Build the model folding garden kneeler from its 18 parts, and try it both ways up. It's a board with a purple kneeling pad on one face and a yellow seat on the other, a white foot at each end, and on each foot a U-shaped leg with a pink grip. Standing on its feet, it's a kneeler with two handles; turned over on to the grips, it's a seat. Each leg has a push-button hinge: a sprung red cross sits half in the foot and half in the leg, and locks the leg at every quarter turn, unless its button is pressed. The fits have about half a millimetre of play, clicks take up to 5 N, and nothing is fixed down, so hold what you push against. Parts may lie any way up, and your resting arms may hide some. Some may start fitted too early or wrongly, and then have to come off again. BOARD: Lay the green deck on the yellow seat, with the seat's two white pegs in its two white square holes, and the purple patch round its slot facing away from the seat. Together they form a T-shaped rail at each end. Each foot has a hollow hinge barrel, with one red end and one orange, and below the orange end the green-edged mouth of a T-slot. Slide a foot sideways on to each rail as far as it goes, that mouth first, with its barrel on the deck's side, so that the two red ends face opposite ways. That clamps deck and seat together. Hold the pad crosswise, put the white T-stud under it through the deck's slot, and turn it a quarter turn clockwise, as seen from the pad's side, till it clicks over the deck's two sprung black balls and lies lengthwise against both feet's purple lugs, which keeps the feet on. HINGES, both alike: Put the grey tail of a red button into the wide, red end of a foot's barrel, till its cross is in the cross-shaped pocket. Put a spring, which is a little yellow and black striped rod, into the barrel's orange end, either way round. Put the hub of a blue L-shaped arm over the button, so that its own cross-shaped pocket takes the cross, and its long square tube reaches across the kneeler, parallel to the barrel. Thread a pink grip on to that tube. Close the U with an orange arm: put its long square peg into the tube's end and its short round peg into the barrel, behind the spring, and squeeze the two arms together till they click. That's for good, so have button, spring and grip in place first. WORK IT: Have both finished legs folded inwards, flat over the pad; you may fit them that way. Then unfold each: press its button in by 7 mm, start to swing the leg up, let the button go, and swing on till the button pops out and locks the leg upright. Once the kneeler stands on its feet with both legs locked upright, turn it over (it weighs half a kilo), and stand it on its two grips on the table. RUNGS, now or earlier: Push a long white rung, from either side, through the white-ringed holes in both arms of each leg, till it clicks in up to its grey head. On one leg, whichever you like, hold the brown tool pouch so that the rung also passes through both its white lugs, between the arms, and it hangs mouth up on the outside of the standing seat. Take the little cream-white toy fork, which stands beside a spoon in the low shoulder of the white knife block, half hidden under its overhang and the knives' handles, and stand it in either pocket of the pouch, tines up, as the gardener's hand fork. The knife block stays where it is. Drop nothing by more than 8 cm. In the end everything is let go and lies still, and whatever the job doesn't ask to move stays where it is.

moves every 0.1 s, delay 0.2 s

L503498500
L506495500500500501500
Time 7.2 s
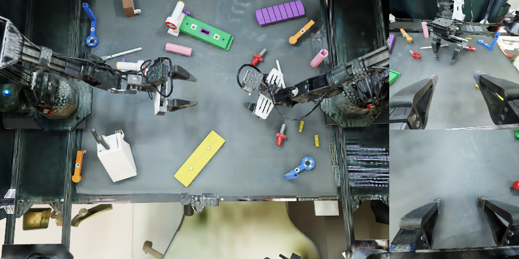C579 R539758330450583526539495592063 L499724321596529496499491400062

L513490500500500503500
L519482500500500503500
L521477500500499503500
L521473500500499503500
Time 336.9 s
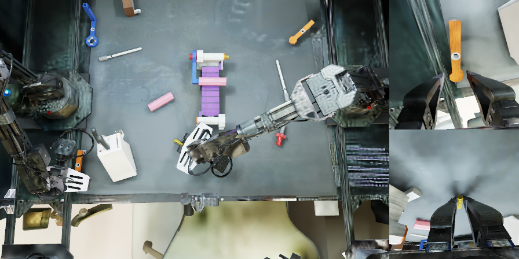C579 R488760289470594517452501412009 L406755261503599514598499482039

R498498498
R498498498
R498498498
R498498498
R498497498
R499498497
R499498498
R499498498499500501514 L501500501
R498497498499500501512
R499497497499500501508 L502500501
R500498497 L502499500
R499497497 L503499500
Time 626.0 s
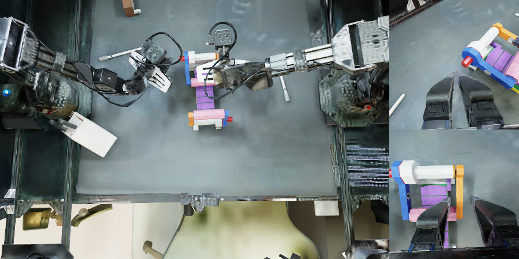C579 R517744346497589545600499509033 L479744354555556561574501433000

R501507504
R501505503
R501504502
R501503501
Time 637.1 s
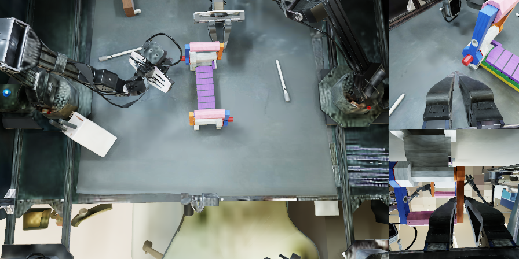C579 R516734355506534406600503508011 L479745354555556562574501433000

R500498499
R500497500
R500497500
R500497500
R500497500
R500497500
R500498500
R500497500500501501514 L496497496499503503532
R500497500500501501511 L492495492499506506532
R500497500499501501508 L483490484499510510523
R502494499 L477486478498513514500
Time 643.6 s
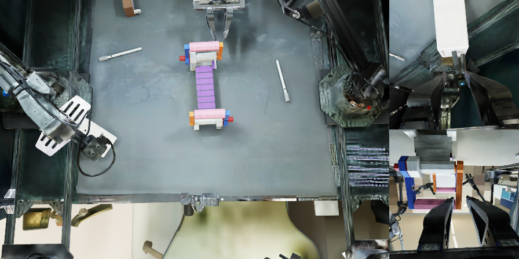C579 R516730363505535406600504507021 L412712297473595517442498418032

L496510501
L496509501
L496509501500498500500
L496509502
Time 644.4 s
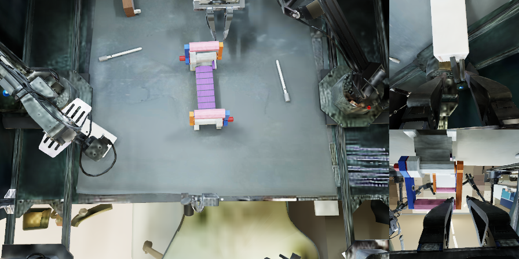C579 R516730363505535406600504507021 L411717297472595517444498417032

L496508502
L496509503
L496509504
L496507504
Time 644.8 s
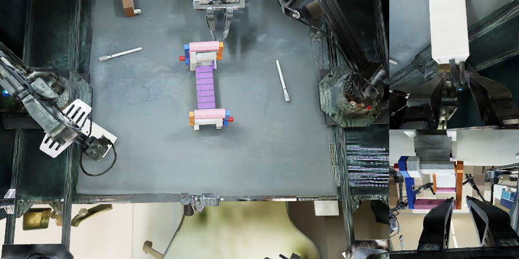C579 R516730363505535406600504507021 L410720297472595516445498417032

L497507503
L497508503
L496507503
L497505503
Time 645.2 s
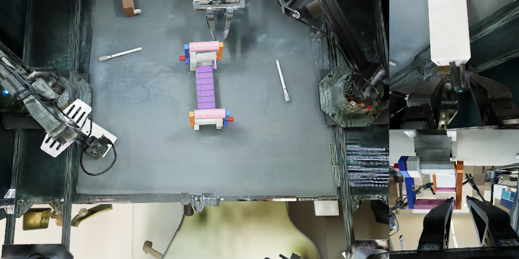C579 R516730363505535406600504507021 L409722297472595516445498417032

L497504503
L498503502
L498502502
L498502502
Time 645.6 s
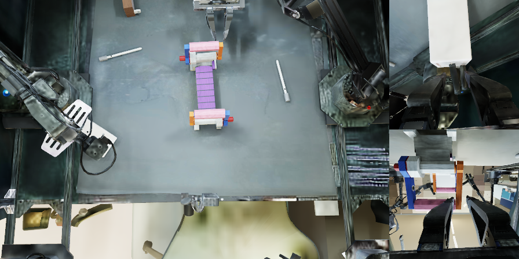C579 R516730363505535406600504507021 L409724298472595516445498417032

L498501502
L498501502
L498501502
L498501501
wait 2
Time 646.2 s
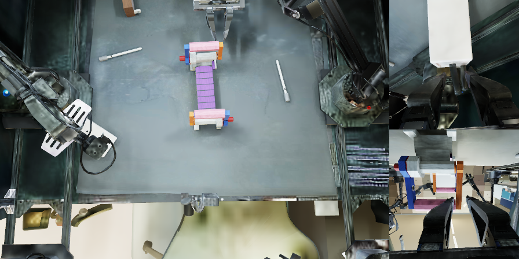C579 R516730363505535406600504507021 L408724298472595516445498416032

L500500501501499500468
L500500500501499500468
L500500500500500500482
L500500500500500501490
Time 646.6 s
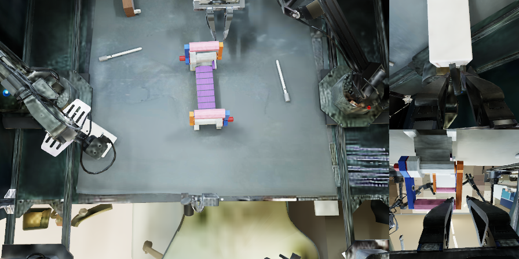C579 R516730363505535406600504507021 L408724298472595516446499416015

L500500500500500500490
L500500500500500500490
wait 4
L501500499
L503500498
L505500496
L507499494
L508499493
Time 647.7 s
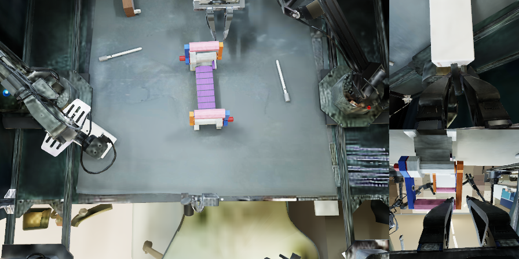C579 R516730363505535406600504507021 L408724298472595517446499416011

L510499493499502500490
L511500492499504499490
L512500492498504499490
L513500491498505498490
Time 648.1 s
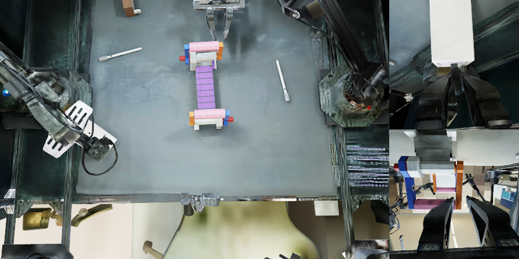C579 R516730363505535406600504507021 L409724297471594518445499416011

L500500500500500500490
L500500500500500500490
hold
hold
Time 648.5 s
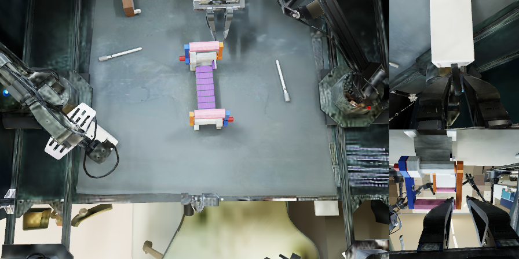C579 R516730363505535406600504507021 L411724297471594519443499418011

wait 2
L501500500
L501499499
L501498500
L503497498500502500490
L505497497500504500490
L508497495499506499490
L510497494499506499490
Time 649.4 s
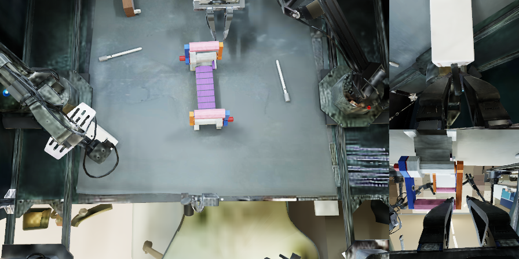C579 R516730363505535406600504507021 L411724297470593520442499419011

L509498494499505499490
L508498494499505499490
L509498493499505498490
L508498493498505498490
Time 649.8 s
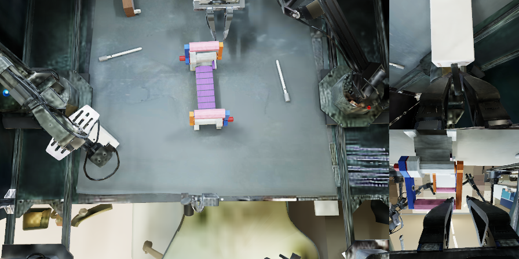C579 R516730363505535406600504507021 L413724297471593522437499422011

L508499493498505498490
L510499492498506498490
L509499492499505498490
L509499491498505499490
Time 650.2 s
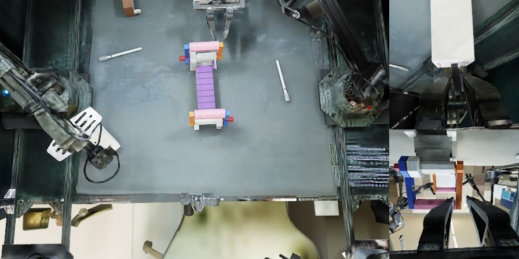C579 R516730363505535406600504507021 L415724296472593524433499426011

L509499491498505499490
L508499492498504498490
L508499492498504498490
L509499491498506498490
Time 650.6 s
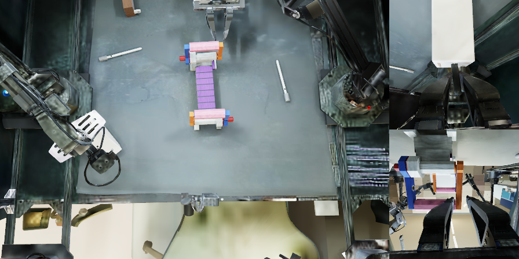C579 R516730363505535406600504507021 L417723295473593526429499430011

L508499491498505498490
L506499491498504499490
L505499492498503499490
L504499492498502499490
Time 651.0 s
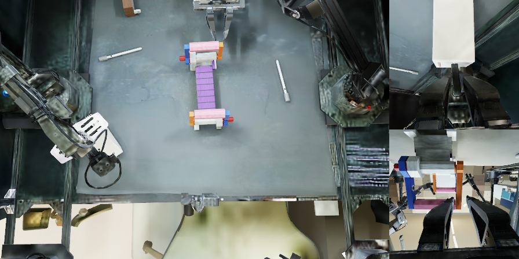C579 R516730363505535406600504507021 L419723295475593527426499433011

L503499493498501498490
L502499493498501498490
L502499493497501498490
L502499493497501498490
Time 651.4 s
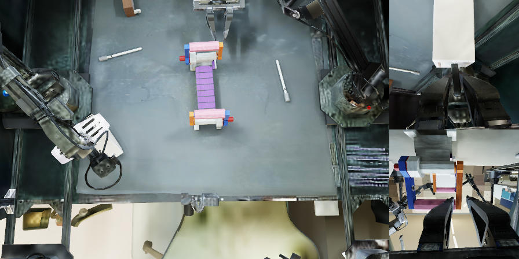C579 R516730363505535406600504507021 L419723294475593528424499435011

L502500493497501499490
L502500493
L502500493
L503499492497501499490
L504499491497502499491
L507500490498503499490
L509500489498504498491
L509500488498505498491
L511500487497505498491
L512501487497505498491
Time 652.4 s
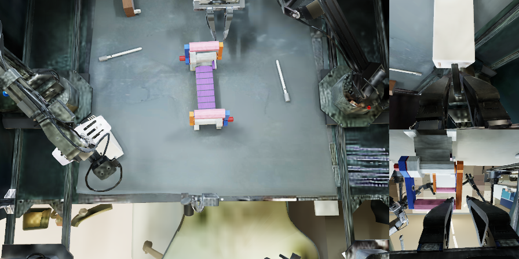C579 R516730363505535406600504507021 L421723293476593529423499437011

L513501487497506498490
L513503488498506498490
L513503488499506498490
L514504488499506498490
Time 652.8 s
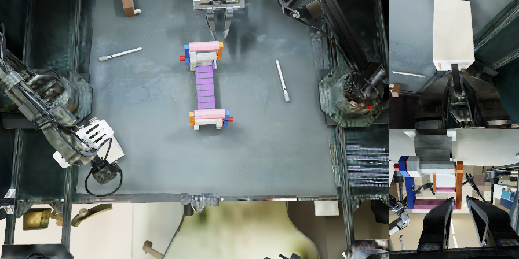C579 R516730363505535406600504507021 L423722291477593529420498440011

L500500500500500500490
L500500500500500500490
hold
hold
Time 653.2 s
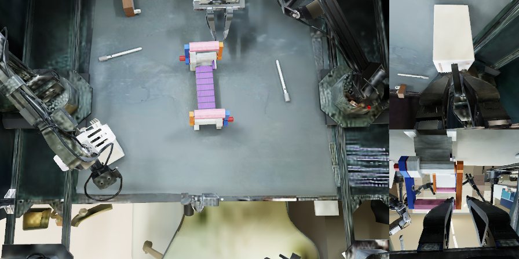C579 R516730363505535406600504507021 L424722289478593529417498444011

hold
L501500499
L501499499
L501497500
L501495500
L501493499
L501491499
L501490498
L501489498
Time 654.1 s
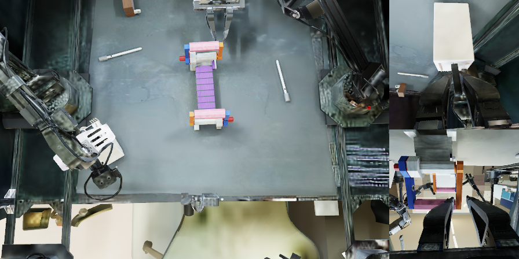C579 R516730363505535406600504507021 L424721290477593530417498444011

L502489498
L502489498
L502489498
L502490499
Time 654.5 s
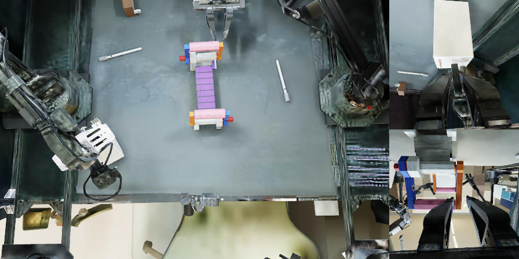C579 R516730363505535406600504507021 L424720290477592531417498444011

L502492499
L502493499
L501493499
L501493499
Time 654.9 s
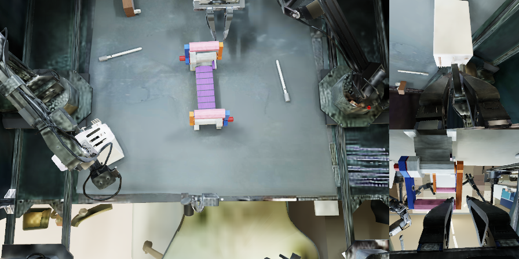C579 R516730363505535406600504507021 L424719290477592531417498444011

L502493499
L502495499
L501497499
hold
hold
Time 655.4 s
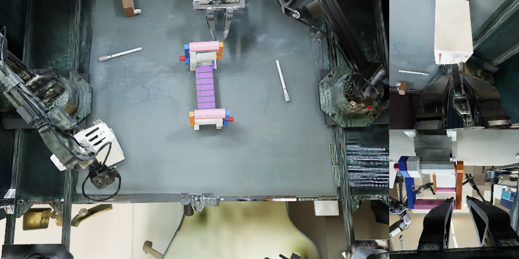C579 R516730363505535406600504507021 L424717289478593530417498444011

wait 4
L500500500499500500490
L501501499498500499490
L501502500496500498490
L501503499494500498490
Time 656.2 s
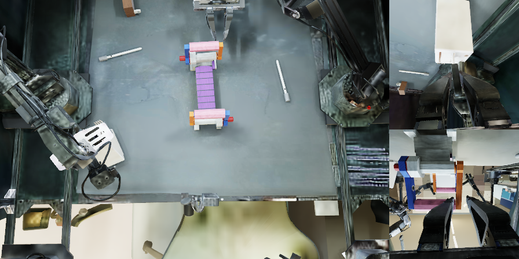C579 R516730363505535406600504507021 L424717289478593529417498444011

L501504500493499498490
L500505501493499498490
L500505501493500498490
L500505501493500498490
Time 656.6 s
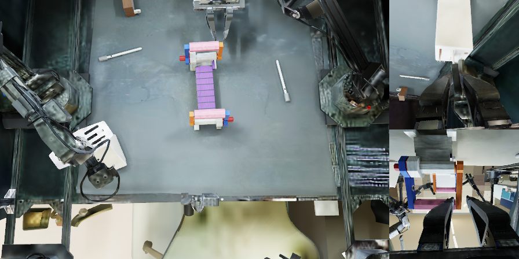C579 R516730363505535406600504507021 L425717288482596522417497444011

L500506501494500498490
L500505500493499498490
L500506500494499499490
L500506500494500499490
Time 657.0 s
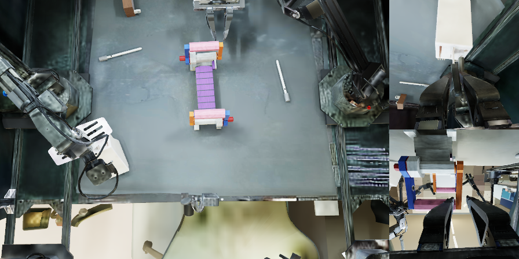C579 R516730363505535406600504507021 L426717288486598514417496445011

L501506499496500499490
L502506497496500499490
L502506498
L501505499
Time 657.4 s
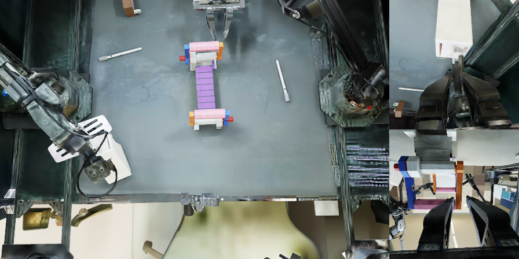C579 R516730363505535406600504507021 L427718288489599507417495445011

L500505500
L500505501
L499505501
L499505501
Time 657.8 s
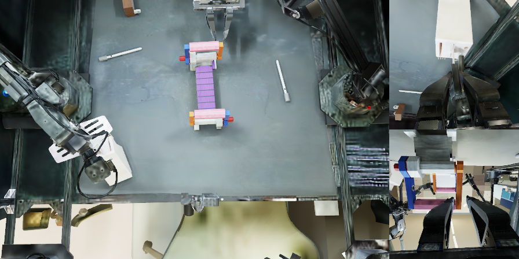C579 R516730363505535406600504507021 L427718287490599505416495445011

L499505501
L499504501
L499503501
L499502501
hold
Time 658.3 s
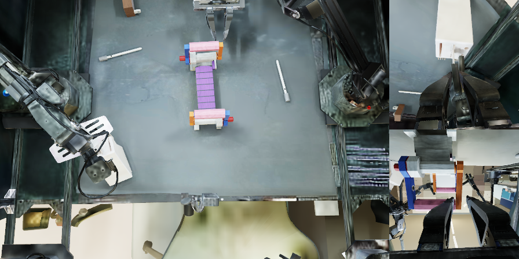C579 R516730363505535406600504507021 L427719287490599505417494445011

hold
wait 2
L500501500501500501490
L500501499502500501490
L501502498504500501490
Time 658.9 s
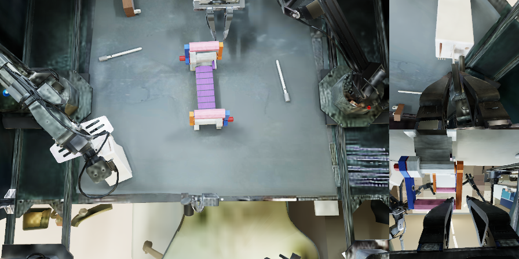C579 R516730363505535406600504507021 L427719287489599505417494445011

L502503496505500501490
L502504494505499502490
L502505494506500502490
L502503494505500502490
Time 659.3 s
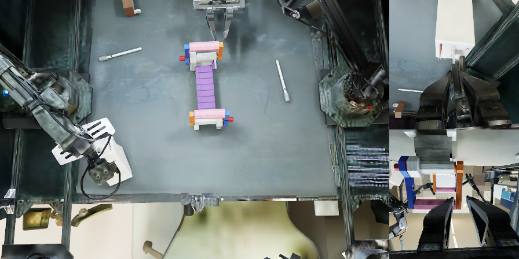C579 R516730363505535406600504507021 L427720287487599510417494445011

L501503494505500501491
L502503493505500501491
L502504493506500501491
L500500500500500500491
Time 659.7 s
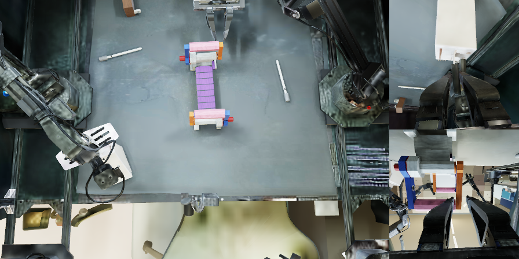C579 R516730363505535406600504507021 L428722286484597516417495444011

L500500500500500500491
hold
hold
hold
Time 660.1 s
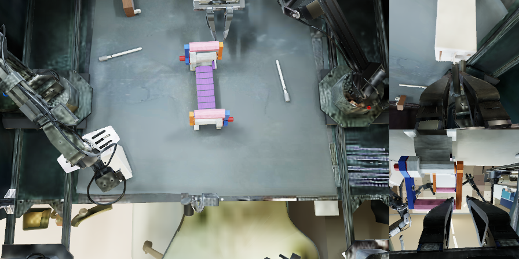C579 R516730363505535406600504507021 L428722285483597518417496444011

L500499499501500500491
L500498499502500501491
L501498500503500501491
L502497501504501501491
L504498501503502500491
L505498502
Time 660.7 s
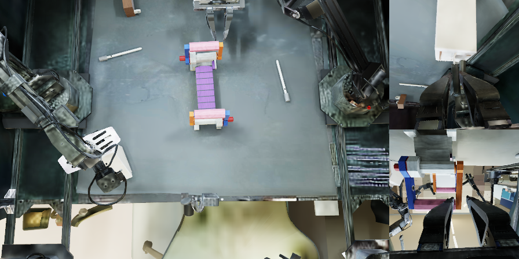C579 R516730363505535406600504507021 L428722285481596520417496444011

L507498503500502499491
L509498503500503499491
L511498504
L511498504500502499491
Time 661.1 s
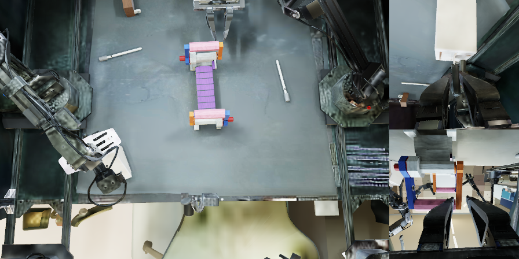C579 R516730363505535406600504507021 L429722285481596522416496446011

L511498504
L511498504501502499491
L511498504
L511498504500502498491
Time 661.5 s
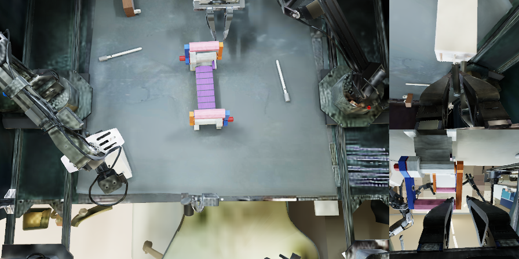C579 R516730363505535406600504507021 L431722286481596523414495449011

L511499505500502498491
L511498505
L510498504500501498491
L509499504
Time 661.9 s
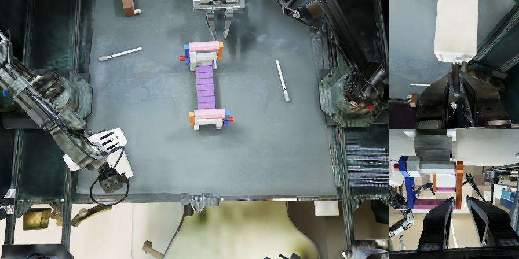C579 R516730363505535406600504507021 L433722287482596524412495452011

L508499503
L507499503
L506499503
L506499503
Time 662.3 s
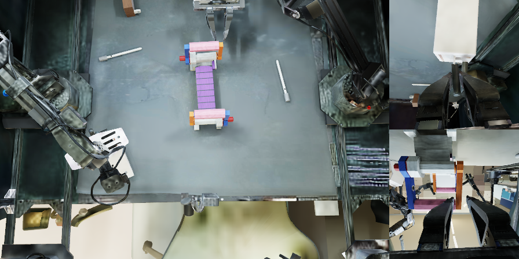C579 R516730363505535406600504507021 L434722287483596524412495454011

L506499503
L505499503
L504499501
L502499501
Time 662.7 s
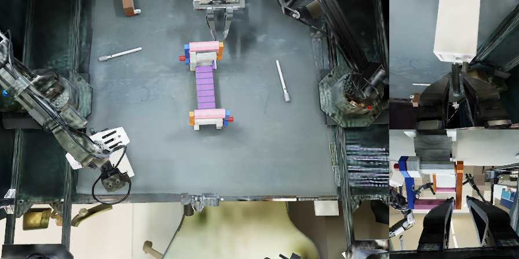C579 R516730363505535406600504507021 L434722288483596524412496453011

hold
hold
L498499499
L498499499
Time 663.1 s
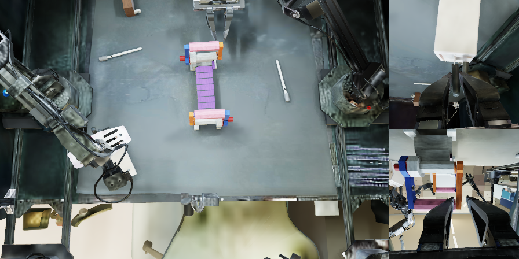C579 R516730363505535406600504507021 L435722288484596524412497453011

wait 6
L500500499500501500491
L499501499501502500491
L499502498502504500491
L498503497503505500491
L497504497503506500491
L498506497503506500491
L499506498503504501491
L499507498502502501491
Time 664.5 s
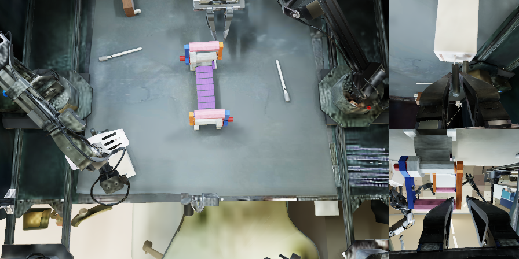C579 R516730363505535406600504507021 L435722287486595527410499457011

L500507498
L500507498
L500506499
L500505499
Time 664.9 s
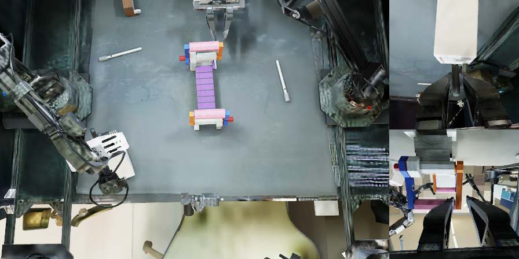C579 R516730363505535406600504507021 L435723286486595528409499459011

L500505499
L499505500
L500504500
L500504500
L500503500
L500500500
L500500500
